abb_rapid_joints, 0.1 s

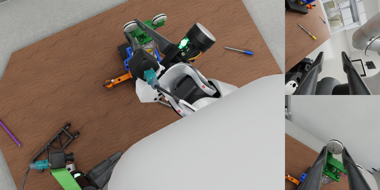R joints -35 -10 35 -30 -16 -6 67, 332 -31 296, 96 19 -19, 26 -84 47, 23. L joints 3 49 -30 -18 -99 -27 31, 170 90 150, 29 -95 -13, -33 -23 92, 29. Camera 151 45 817, 15 -8 -99, -45 -89 0
T_ROB_R: MoveAbsJ [-34.6,-9.7,35.3,-30.4,-15.7,-6.0,66.6], vmax, fine, tool0;
T_ROB_R: g_MoveTo 23.4;
T_ROB_L: MoveAbsJ [3.3,48.5,-29.6,-17.8,-99.3,-26.6,30.8], vmax, fine, tool0;
T_ROB_L: g_MoveTo 29.4;

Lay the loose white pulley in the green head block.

T_ROB_R: MoveAbsJ [-34.3,-9.7,35.4,-30.2,-15.8,-6.2,66.1], vmax, fine, tool0;
T_ROB_R: g_MoveTo 0.0;
T_ROB_L: g_MoveTo 29.0;
